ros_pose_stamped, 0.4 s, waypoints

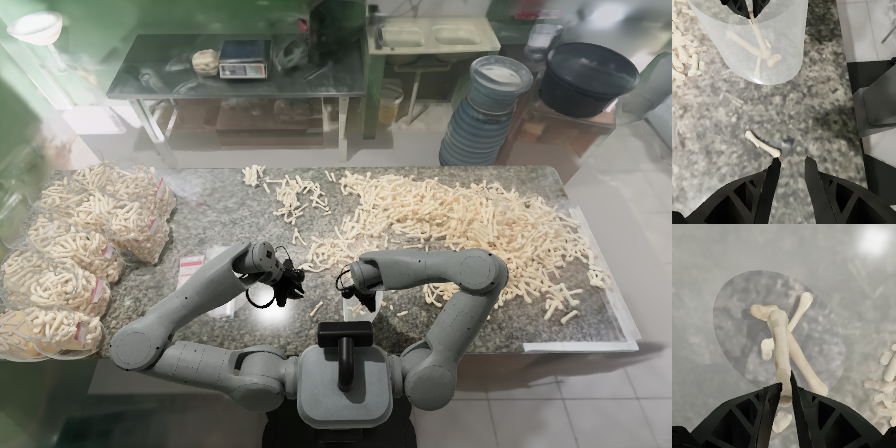R 288 -76 112, 0 1 -100, 95 31 1, 11. L 263 125 254, -4 -42 -91, -100 8 0, 20. Camera -129 20 1285, 53 -1 -85, -1 -100 0
right_pose: {position: {x: 0.2879, y: -0.0765, z: 0.1120}, orientation: {x: -0.588, y: -0.809, z: -0.005, w: 0.001}}
right_gripper: {position: 0.0109}
left_pose: {position: {x: 0.2629, y: 0.1248, z: 0.2535}, orientation: {x: 0.661, y: -0.719, z: 0.145, w: 0.160}}
left_gripper: {position: 0.0196}

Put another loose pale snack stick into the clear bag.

right_pose: {position: {x: 0.2870, y: -0.0779, z: 0.1080}, orientation: {x: -0.587, y: -0.810, z: 0.001, w: -0.002}}
right_gripper: {position: 0.0212}
left_pose: {position: {x: 0.2627, y: 0.1250, z: 0.2533}, orientation: {x: 0.661, y: -0.719, z: 0.144, w: 0.160}}
left_gripper: {position: 0.0203}
